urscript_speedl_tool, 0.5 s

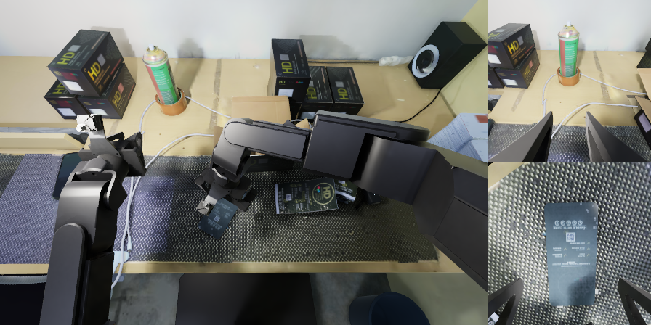R -42 558 195, -13 97 -20, -86 -1 51, 99. L -241 391 276, -3 33 94, 100 0 3, 35. Base. Camera 624, 2 88 48, 100 -2 0

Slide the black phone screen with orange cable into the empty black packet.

speedl(in_tool([0.004, 0.010, 0.014, 0.03, -0.04, -0.05]), a=5) # right
rq_move(2) # right
speedl(in_tool([0.000, 0.000, 0.000, 0.00, 0.00, 0.00]), a=5) # left
rq_move(165) # left
set_base([0.000, 0.000, 0.000])
